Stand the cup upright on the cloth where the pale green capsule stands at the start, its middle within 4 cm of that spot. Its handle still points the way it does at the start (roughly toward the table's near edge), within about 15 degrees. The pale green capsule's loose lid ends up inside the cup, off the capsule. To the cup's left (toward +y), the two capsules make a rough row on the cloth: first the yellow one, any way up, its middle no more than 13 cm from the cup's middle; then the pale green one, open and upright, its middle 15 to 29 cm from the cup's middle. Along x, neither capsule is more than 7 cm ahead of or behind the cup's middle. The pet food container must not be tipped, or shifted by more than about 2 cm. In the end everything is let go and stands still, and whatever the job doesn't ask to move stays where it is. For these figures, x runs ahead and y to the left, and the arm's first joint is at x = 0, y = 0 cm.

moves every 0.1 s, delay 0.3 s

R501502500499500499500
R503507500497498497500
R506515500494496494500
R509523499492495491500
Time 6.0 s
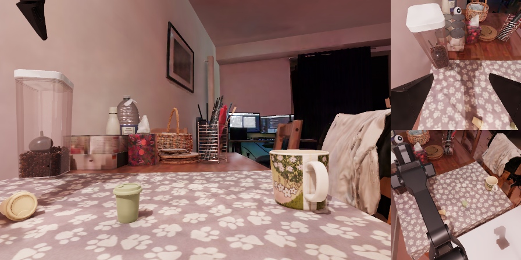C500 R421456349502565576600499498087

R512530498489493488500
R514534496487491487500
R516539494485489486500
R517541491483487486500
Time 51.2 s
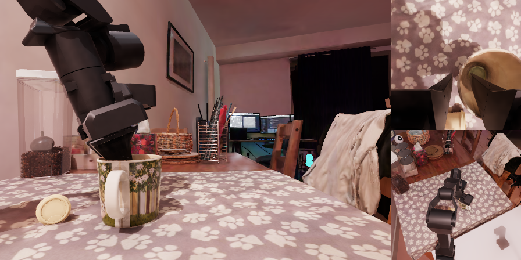C500 R477517327533593517552497415027

hold
R497491498
R493482495
R489470493500500500507
R486464492500500500507
R485461491500500500540
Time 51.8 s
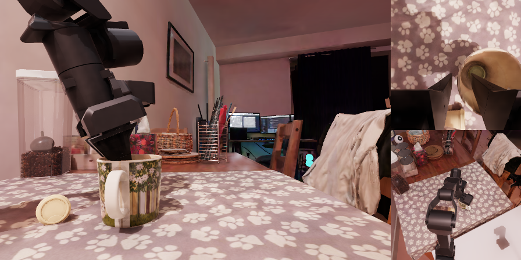C500 R476515326533593517552497415028

R484460491500500500540
R487467492500500500538
R490474494500500500516
R495487497
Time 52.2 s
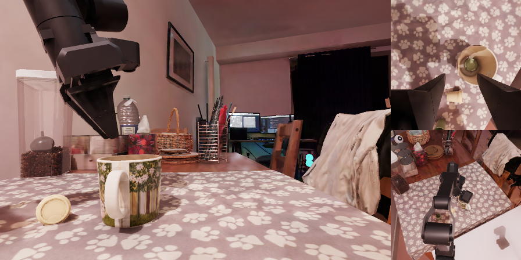C500 R471501324533593517552497415059

R498496499
hold
hold
hold
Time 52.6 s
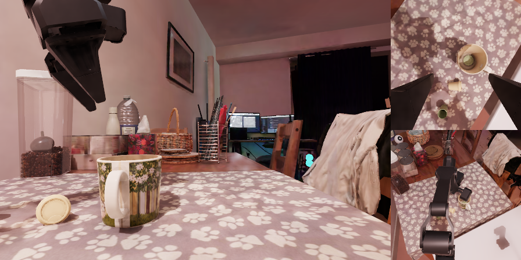C500 R468492322533593517552497415086

hold
hold
hold
hold
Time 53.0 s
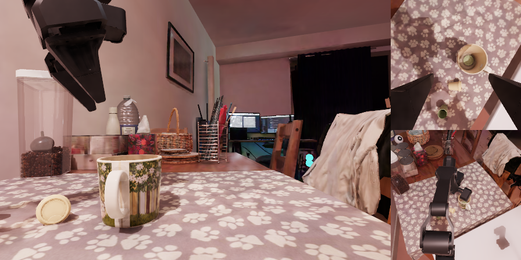C500 R468492322533593517552497415086

hold
hold
hold
hold
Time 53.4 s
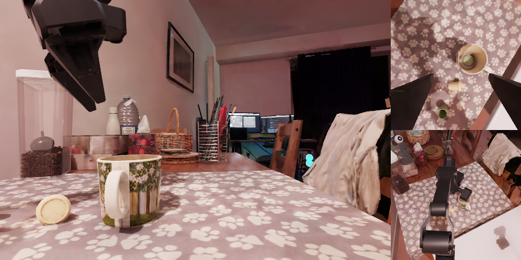C500 R468492322533593517552497415086

hold
hold
hold
hold
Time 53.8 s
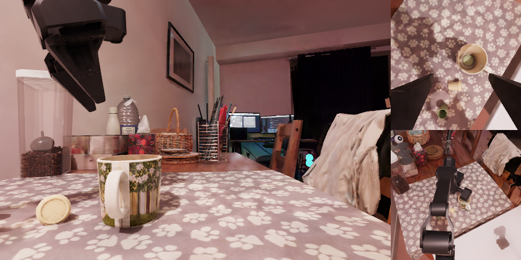C500 R468492322533593517552497415086

done
